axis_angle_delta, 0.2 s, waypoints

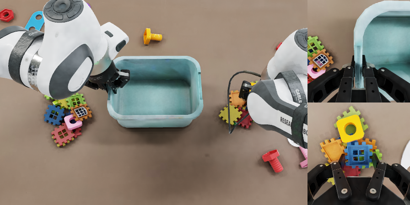R 495 -290 29, 0 0 -100, -31 -95 0, 61. L 490 130 101, 2 -12 -99, 7 -99 12, 14. Camera 150 0 856, 38 2 -93, 6 -100 1

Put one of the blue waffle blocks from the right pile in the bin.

right position: -0.1 -0.1 0.0; rotation: 0.01 1.00 -0.01 0.5; gripper: 3.6
left gripper: 0.0
